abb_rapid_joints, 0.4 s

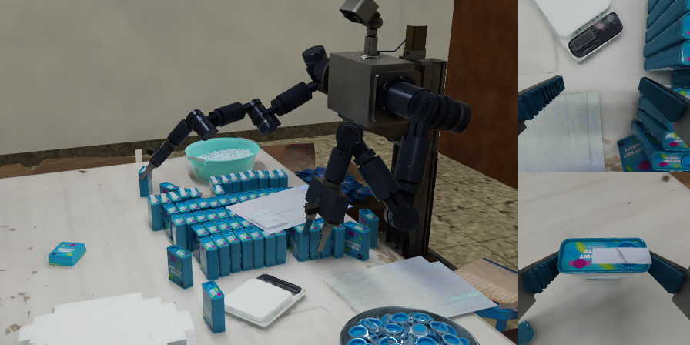R joints 156 -94 41 27 7 -60 -121, 725 -414 88, 61 -27 -75, -40 -92 0, 85. L joints -108 -77 117 -135 -16 128 -36, 397 420 134, 30 0 -95, -2 -100 0, 91. Camera 1040 1739 864, -32 -88 -34, -94 34 0
T_ROB_R: MoveAbsJ [155.8,-94.3,41.5,26.9,6.9,-59.5,-121.4], vmax, fine, tool0;
T_ROB_R: g_MoveTo 84.5;
T_ROB_L: MoveAbsJ [-107.9,-76.6,116.9,-134.6,-15.9,127.6,-36.2], vmax, fine, tool0;
T_ROB_L: g_MoveTo 91.4;

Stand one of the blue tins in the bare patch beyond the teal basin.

T_ROB_R: MoveAbsJ [155.8,-94.4,41.4,26.4,6.8,-59.0,-121.4], vmax, fine, tool0;
T_ROB_R: g_MoveTo 92.0;
